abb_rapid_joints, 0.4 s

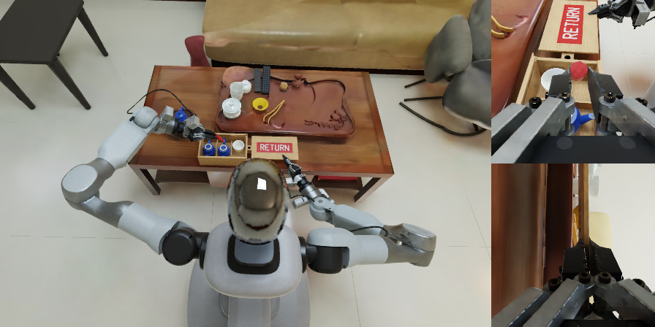R joints -37 17 -40 120 -31 -21 30, 471 -136 68, 86 51 -2, 2 1 100, 4. L joints 125 25 -86 -86 -75 0 65, 493 171 184, 8 -88 -48, -100 -9 0, 14. Camera -157 22 1176, 47 1 -88, 4 -100 1
T_ROB_R: MoveAbsJ [-36.8,17.2,-39.6,120.2,-31.2,-21.4,29.5], vmax, fine, tool0;
T_ROB_R: g_MoveTo 4.0;
T_ROB_L: MoveAbsJ [124.8,24.5,-85.9,-86.1,-75.0,-0.3,65.2], vmax, fine, tool0;
T_ROB_L: g_MoveTo 14.4;

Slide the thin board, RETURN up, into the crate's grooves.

T_ROB_R: MoveAbsJ [-36.4,18.2,-39.5,120.4,-31.7,-22.0,29.0], vmax, fine, tool0;
T_ROB_R: g_MoveTo 0.0;
T_ROB_L: g_MoveTo 8.0;
